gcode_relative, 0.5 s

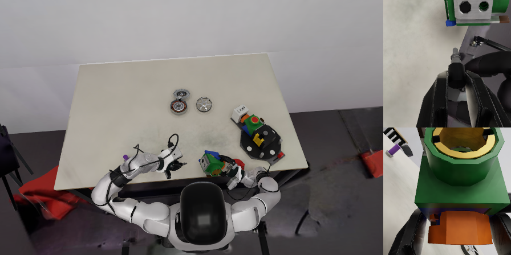R 255 -95 109, 41 86 31, 42 -48 77, 63. L 222 70 186, 21 -61 -77, -91 -40 7, 16. Camera -100 35 1049, 49 -3 -87, -5 -100 0

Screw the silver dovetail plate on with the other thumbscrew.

T1 G91 G1 X0.7 Y-0.2 Z1.0 A0.2 B-0.1 C0.0 S48.8
T2 G91 G1 X-1.5 Y-36.7 Z8.4 A0.0 B2.3 C-10.7 S0.4
